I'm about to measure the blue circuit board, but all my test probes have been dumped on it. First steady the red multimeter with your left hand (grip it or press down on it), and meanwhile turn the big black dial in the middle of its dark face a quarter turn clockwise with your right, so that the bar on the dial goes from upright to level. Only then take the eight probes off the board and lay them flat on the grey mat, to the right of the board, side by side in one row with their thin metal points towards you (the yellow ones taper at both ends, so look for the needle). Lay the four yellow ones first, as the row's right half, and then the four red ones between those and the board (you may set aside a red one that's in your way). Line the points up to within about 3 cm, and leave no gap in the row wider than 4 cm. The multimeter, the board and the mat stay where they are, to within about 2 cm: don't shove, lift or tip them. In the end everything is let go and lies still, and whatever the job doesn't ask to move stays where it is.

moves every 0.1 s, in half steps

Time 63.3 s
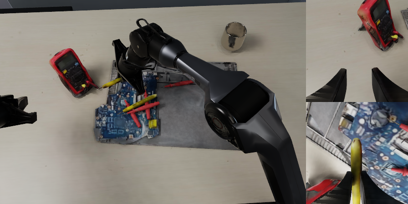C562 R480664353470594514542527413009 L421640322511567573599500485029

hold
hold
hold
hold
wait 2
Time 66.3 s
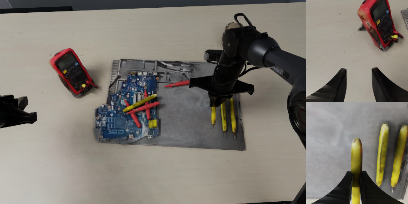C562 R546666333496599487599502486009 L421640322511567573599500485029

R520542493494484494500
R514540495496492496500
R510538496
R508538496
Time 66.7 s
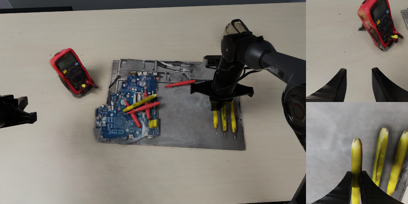C562 R548671332498599485600501492009 L421640322511567573599500485029

R506534496
R506530496
R506528496
R504528496
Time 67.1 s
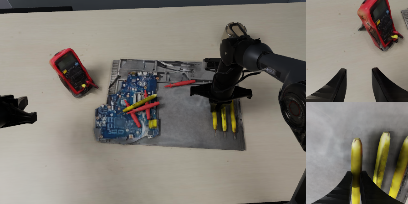C562 R548674333498599485600501492009 L421640322511567573599500485029

R504530494
R504524494
R504520494
R504514494498498498513
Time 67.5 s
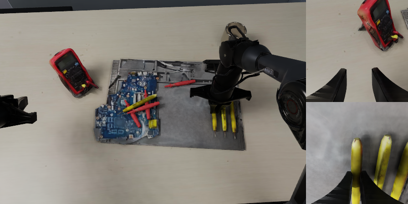C562 R548676333498599485600501492009 L421640322511567573599500485029

R504514494498498498513
R504512494498498498508
R504512494
R504510494
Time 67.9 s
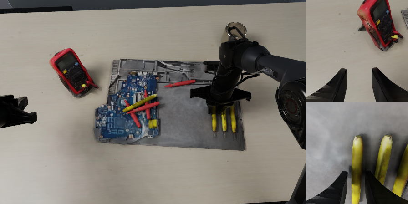C562 R549677332498599484600500492021 L421640322511567573599500485029

R502508496
hold
hold
hold
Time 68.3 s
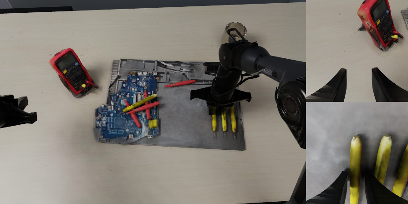C562 R549678332499599484600500492021 L421640322511567573599500485029

hold
R498470500502504500500
R498440500502508500500
R484422507506524500509
R469412511508538498509
R445434518510548500505
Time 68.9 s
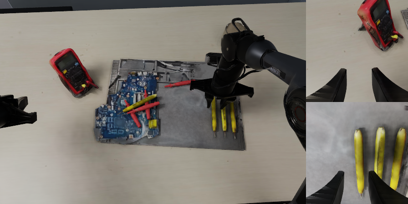C562 R547670333498599487599500483029 L421640322511567573599500485029

R425456519510550500500
R415476520510552502500
R409484522510552504500
R409492524508554506500
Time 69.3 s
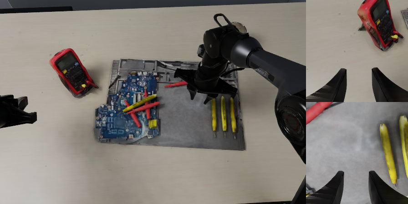C562 R534665336497600494590500456029 L421640322511567573599500485029

R407494524508554508500
R407494528508554508500
R407494528508552508500
R435494519506538508500
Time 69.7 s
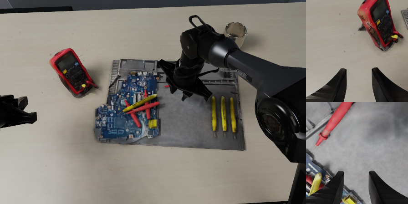C562 R520665340494600499574504433029 L421640322511567573599500485029

R441494517506534508495
R443492517506532508495
R441492519506532508500
R455492512504524506500
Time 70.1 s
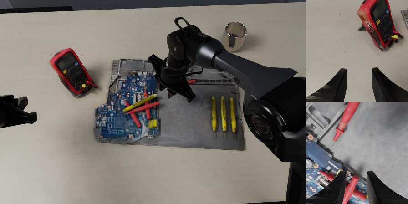C562 R512666342491600503562508422025 L421640322511567573599500485029

R463492510504520506500
R467492511502518504500
R469492513504518504500
R473492511504516504500
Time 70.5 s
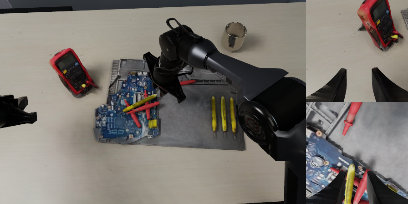C562 R507666343490599505555509417025 L421640322511567573599500485029

R478494507502512504500
R476494509502512504500
R476492509504512504500
R476492509504512504500
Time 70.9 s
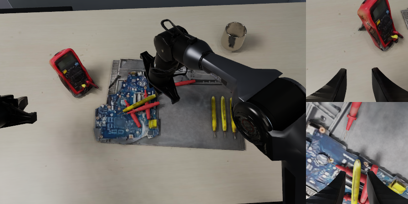C562 R505666344490599505551510414025 L421640322511567573599500485029

R482492507502508502500
R488492507502506502500
R494492504
R496492502
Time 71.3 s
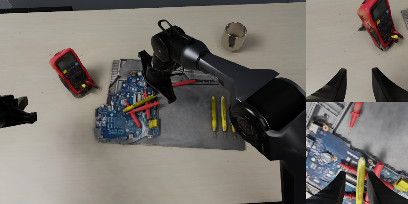C562 R503666344489599507548511413025 L421640322511567573599500485029

R496492502
R496492502
R496494502
R498496500
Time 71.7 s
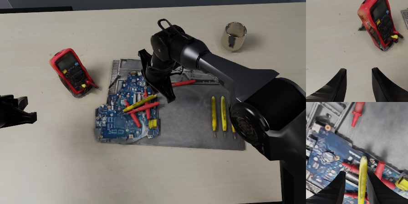C562 R502665345489599507547512413025 L421640322511567573599500485029

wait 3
R500512498496500498500
R498520498494500494500
R498528498492500494500
R500528496490500492500
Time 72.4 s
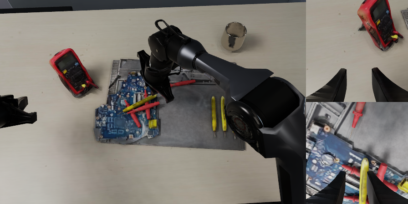C562 R502668345491599505547509412025 L421640322511567573599500485029

R500526494490500494500
R502522494492500494500
R502518496494500496500
R502518496494500496500
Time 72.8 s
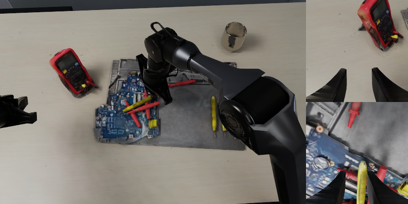C562 R501671345493600502548505412025 L421640322511567573599500485029

R502518498494500496500
R502512496
R502508496
R502504498
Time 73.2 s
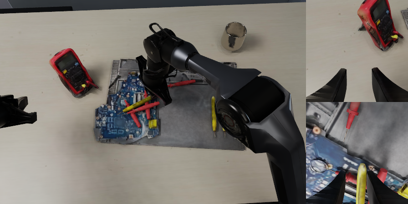C562 R502672345494600500548503412025 L421640322511567573599500485029

R502504498
R502504498
R502504498
R502502498
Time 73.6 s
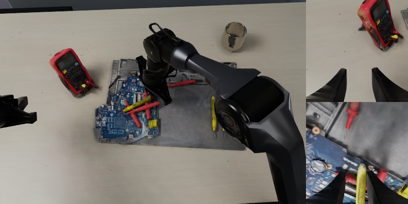C562 R502673344495600500548502412025 L421640322511567573599500485029

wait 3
R502502498
R504506496498500498500
R504516496
R504526496496500496500
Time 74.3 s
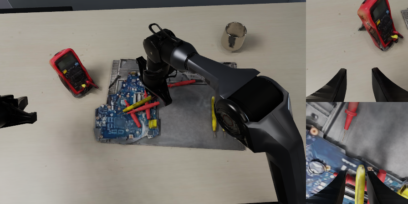C562 R502673344496600499548501412025 L421640322511567573599500485029

R504530498
R502528498
R500520500
R498514500
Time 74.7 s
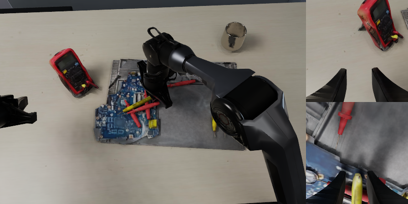C562 R503677344498600497548498412025 L421640322511567573599500485029

R498510500
R498508500
R500506500
R500504500
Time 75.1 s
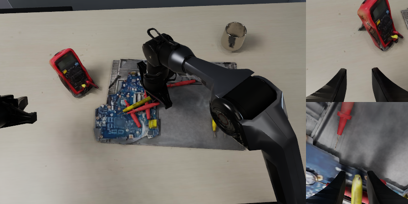C562 R503678343498600497548498412025 L421640322511567573599500485029

R500504500500500502482
R500502500500500502482
R502502498498500500492
R502502496
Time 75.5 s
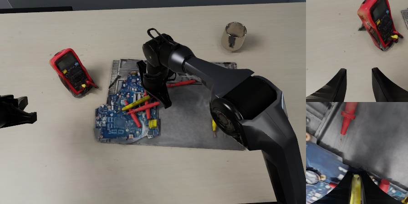C562 R502678344497600498548500412009 L421640322511567573599500485029

R502502496
hold
R500494498502502502500
R500486498504502504500
R500466500508500506500
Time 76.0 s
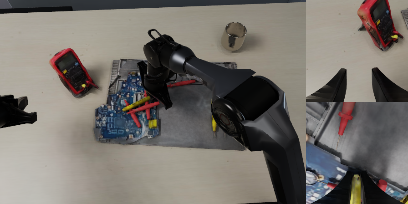C562 R503678343497600498548500412009 L421640322511567573599500485029

R498446502510500508500
R496422508515500513500
R494408510519500517500
R494432510515500515500
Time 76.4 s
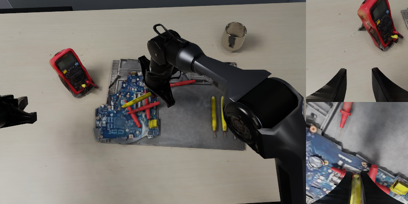C562 R503668343492600504547507412009 L421640322511567573599500485029

R495458512512500511500
R496480510506500504500
R498486510
R498484510
R496484510
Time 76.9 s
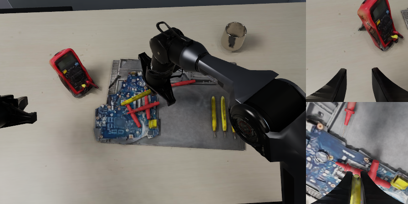C562 R503666343490599505547509412009 L421640322511567573599500485029

R496486508
R498488506
R498490504
R500494502
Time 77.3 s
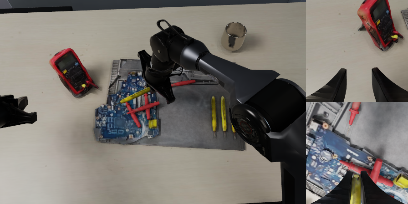C562 R502665344489599507547511412009 L421640322511567573599500485029

hold
hold
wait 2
R526502499500484498500
R552502498502468494500
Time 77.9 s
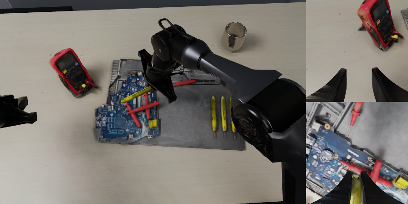C562 R504664344489599507551512415009 L421640322511567573599500485029

R572504497500456490500
R576506497500452490500
R576506495500450490500
R578506494500448490500
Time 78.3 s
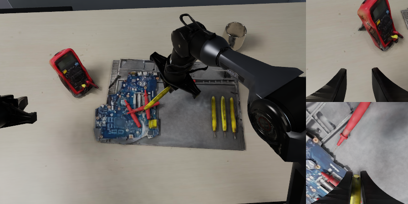C562 R517664344492600505572509431009 L421640322511567573599500485030

R578506494500448490500
R578506496500448490500
R578508496498448490500
R580508496499448488500
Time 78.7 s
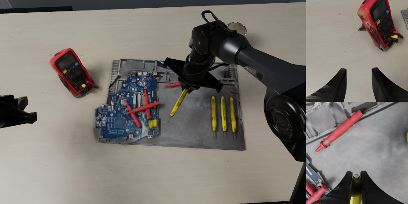C562 R529664344494600503588507454009 L421640322511567573599500485030

R578516496499448488500
R576524495499448488500
R558540497498450490500
R540548496498456492500
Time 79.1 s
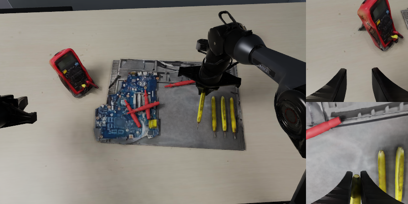C562 R540667343498600500598502479009 L421640322511567573599500485030

R524550499498464494500
R514550501498478494500
R508546500498488496500
R506540500
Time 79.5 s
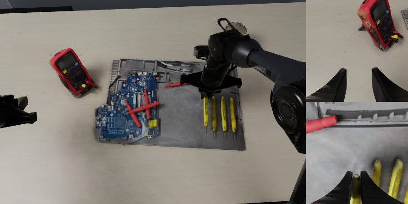C562 R542672343499600500600501491009 L421640322511567573599500485030

R504536498
R504530498
R504530498
R504530498
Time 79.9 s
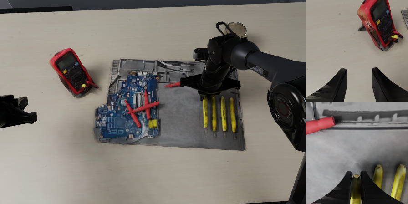C562 R542675343499600500600501492009 L421640322511567573599500485030

R504532496
R504526496
R502520496
R502516496498498498512
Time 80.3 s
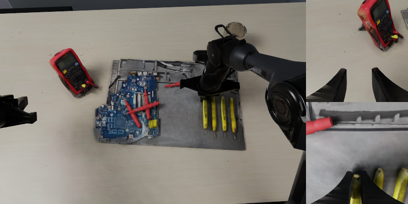C562 R542677343499600500600501492011 L421640322511567573599500485030

R502514496498498498512
R502514496498500498508
R502514496
R502512496
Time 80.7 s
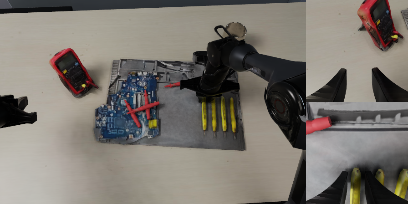C562 R542678343500600500600500492020 L421640322511567573599500485030

R502508498
R500504500
hold
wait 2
R496456502502510502500
